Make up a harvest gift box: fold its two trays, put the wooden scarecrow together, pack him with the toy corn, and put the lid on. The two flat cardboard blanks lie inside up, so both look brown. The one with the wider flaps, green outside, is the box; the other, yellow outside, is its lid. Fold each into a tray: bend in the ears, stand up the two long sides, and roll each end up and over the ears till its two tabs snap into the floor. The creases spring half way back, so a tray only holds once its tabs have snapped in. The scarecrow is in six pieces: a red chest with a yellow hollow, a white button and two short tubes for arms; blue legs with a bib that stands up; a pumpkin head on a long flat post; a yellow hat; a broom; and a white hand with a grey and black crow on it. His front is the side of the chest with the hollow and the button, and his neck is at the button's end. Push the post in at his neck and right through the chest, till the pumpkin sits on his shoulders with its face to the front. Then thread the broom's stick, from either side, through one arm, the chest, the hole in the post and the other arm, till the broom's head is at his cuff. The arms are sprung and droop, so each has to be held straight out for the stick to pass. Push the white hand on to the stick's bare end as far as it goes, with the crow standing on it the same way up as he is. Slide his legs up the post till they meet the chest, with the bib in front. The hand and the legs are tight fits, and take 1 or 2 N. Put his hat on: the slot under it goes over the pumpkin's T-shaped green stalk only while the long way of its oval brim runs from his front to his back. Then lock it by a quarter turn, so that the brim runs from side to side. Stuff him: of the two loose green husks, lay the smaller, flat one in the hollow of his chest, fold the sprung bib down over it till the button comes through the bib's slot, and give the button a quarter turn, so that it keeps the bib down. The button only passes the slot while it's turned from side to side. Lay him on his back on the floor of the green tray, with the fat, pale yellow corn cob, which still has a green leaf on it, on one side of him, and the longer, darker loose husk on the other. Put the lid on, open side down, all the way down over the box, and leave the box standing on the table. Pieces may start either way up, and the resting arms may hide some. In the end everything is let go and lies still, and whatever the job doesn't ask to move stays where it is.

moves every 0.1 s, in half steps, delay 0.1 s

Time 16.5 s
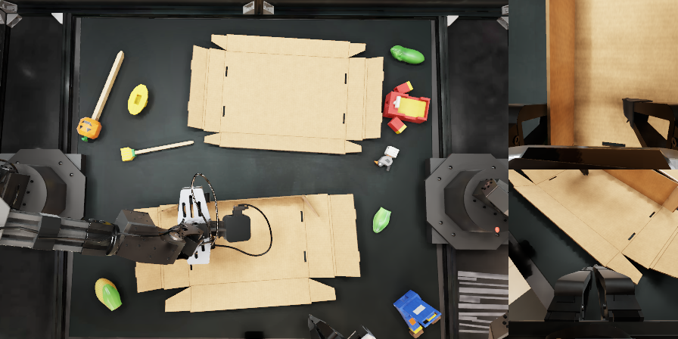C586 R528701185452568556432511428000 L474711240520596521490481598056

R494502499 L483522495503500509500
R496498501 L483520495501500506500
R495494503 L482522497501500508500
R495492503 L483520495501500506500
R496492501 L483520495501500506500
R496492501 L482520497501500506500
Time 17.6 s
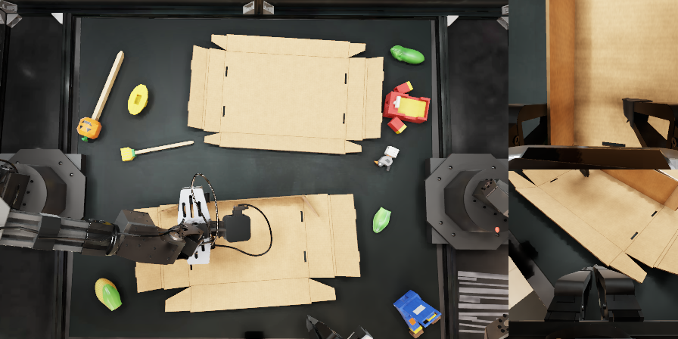C586 R527702185451567556431510428000 L474711240520596521490481598056

R499528508500504498500 L482522497503500509500
R498556512498508500500 L480522496503500509500
R498552512500508498500 L482520497501500506500
R492528531498500498500 L482520497501500506500
R492510547497494495500 L482522497501500506500
R494488546498496498500 L482522497503500509500
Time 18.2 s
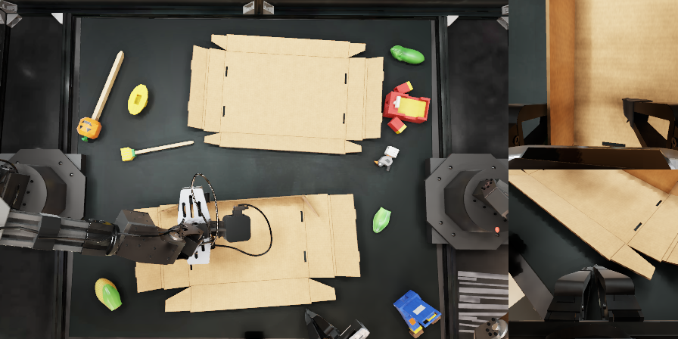C586 R527710188452567556431510428000 L474711240520596521490481598056

R498470536500500502500 L480522496503500509500
R499456538 L483520495501500506500
R497446550497502504500 L483520495501500506500
R516460550498500502500 L484520497501500506500
R531478544496500497500 L482522497503500509500
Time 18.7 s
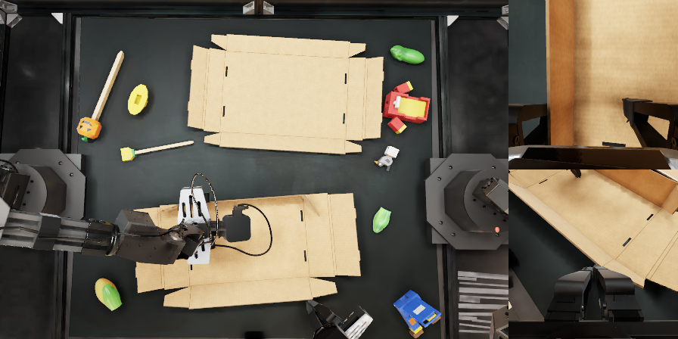C586 R528702195450567554432508427000 L474711240519596521489481598056

R532486538494500497500 L482522497503500509500
R522486538492500499500 L483520495501502506500
R514484533494502499500 L483520495501502506500
R513488531498506500500 L482520497501500506500
R505480531500506500500 L482522497501500506500
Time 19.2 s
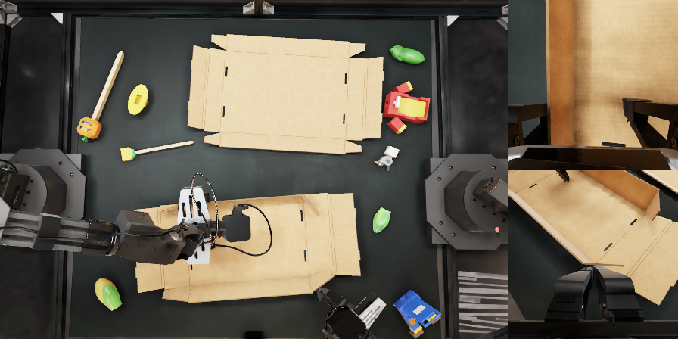C586 R533699201450569552432506427000 L474711240519596521489481598056

R500470535 L483522495503500509500
R520470522496504499500 L482522497503500509500
R543476510494504497500 L482520497501500506500
R565478499 L483520495501502506500
R577476491498504498500 L483520495501500506500
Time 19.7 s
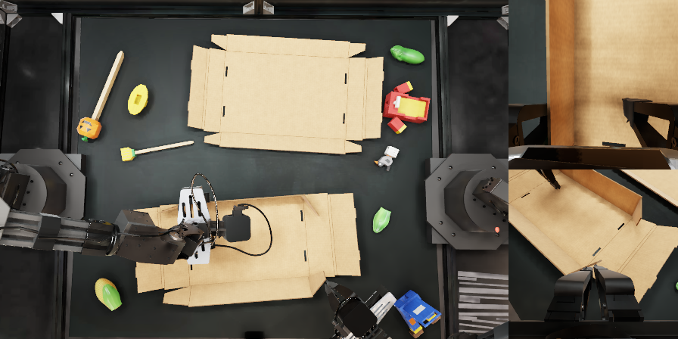C586 R539694204452571552430505428000 L474711240519596521489481598056

R563486499500490490540 L482522497503500509500
R545500510501476482540 L483522495503500509500
R534510516500470478540 L482520497501500506500
R529512517498468477538 L482522497501500506500
R529512517498466475524 L483520495501502506500
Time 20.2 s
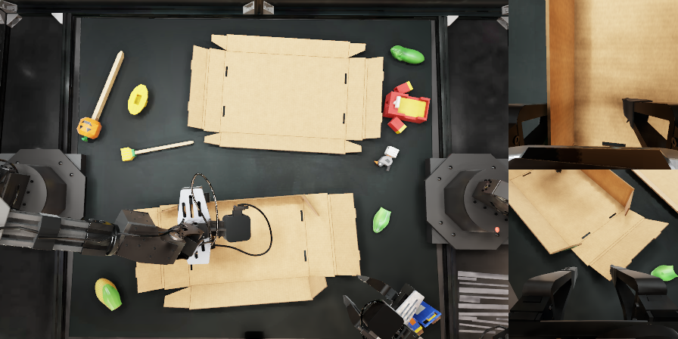C586 R549692204452576543444511418057 L474711240519596521489481598056

R527514517500466476511 L480522496503500509500
R527514519500468476500 L483522495503500509500
R529514519500468476500 L482520497501500506500
R520512516499480484500 L484520497501500506500
R518512515499484486500 L483522495501502508500
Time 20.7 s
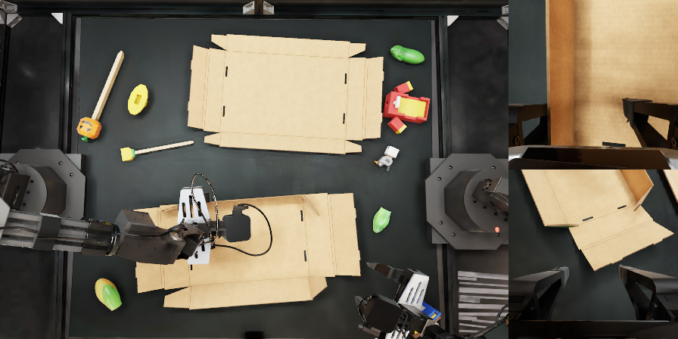C586 R555694206455584531470518407067 L474711240519596521489481598056

R518512515500482486500 L482522497503500509500
R518512513501480484500 L482520497503500507500
R513512508500488490500 L483520495501500506500
R512512510500490490500 L483520495501502506500
R514512511500486488500 L482520497501500508500
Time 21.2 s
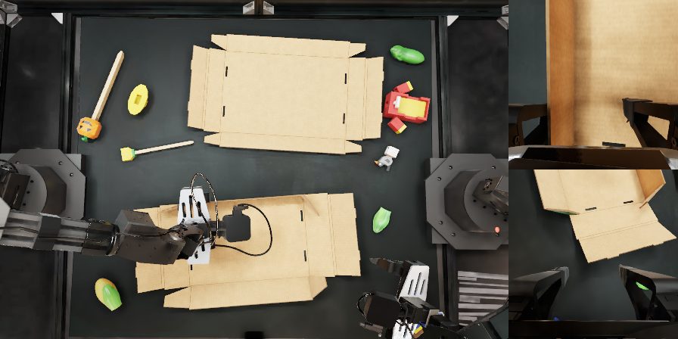C586 R558695208458587526483521404067 L474711240519596521489481598056

R516510513500484486500 L482522497501500508500
R514512511500486486500 L482522497501500508500
R511510508499492492500 L483520495501500506500
R507508507 L483520495501500506500
R503508507 L483520495503500509500
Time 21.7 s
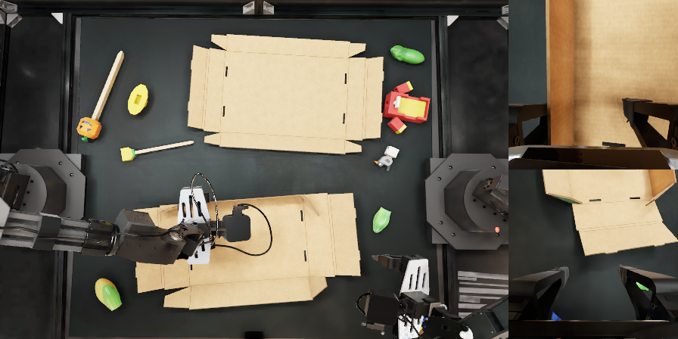C586 R560695209461589522494521402067 L474711240519596521489481598056

R501508504 L482522497503500509500
R503508505 L482520497503500507500
R503508507 L482522497501500506500
R501506504 L483520495501502506500
R502504502 L482520497501502508500
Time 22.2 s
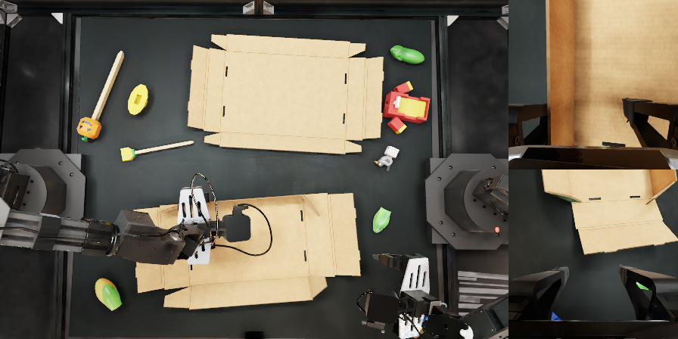C586 R560696210462590522494521402067 L474711240519596521489481598056

R500502502 L482522497501502508500
R500504500 L482522497501500508500
L482520497503500507500
L482520497503500507500
L483520495503502507500
